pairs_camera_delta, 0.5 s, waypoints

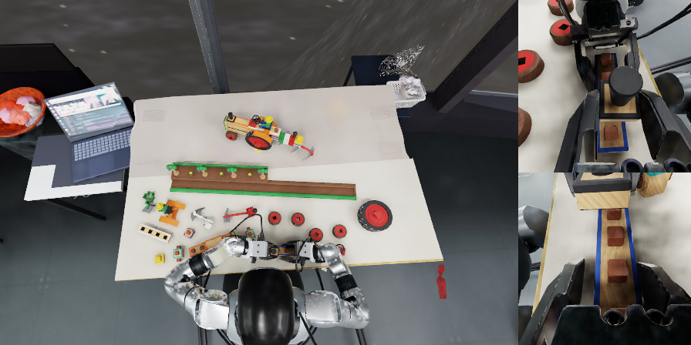R 94 296 980, -89 12 43, 6 -92 39, 45. L 54 281 931, 88 24 42, -12 95 -29, 30. Camera 1031, -2 -37 -93

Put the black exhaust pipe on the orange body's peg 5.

R: position x=+1 y=-20 z=-36 rotation rx=+1.0 ry=-1.7 rz=+0.6 grip=+38 | L: position x=-28 y=-15 z=-6 rotation rx=-1.9 ry=-4.5 rz=-4.2 grip=-13
